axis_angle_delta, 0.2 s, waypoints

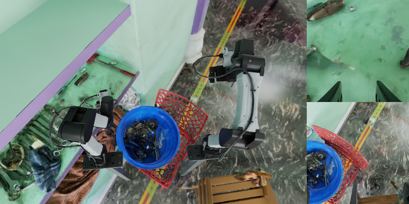R 269 -326 306, 48 0 -88, -2 -100 -2, 98. L 348 289 41, 82 34 -46, 30 -94 -15, 37. Camera -194 15 946, 49 -3 -87, -8 -100 -1

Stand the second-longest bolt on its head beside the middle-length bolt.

right position: 0.0 0.0 0.0; rotation: -0.01 -0.99 0.17 0.1
left position: 1.3 4.5 3.4; rotation: -0.18 0.28 -0.94 12.6; gripper: 3.8
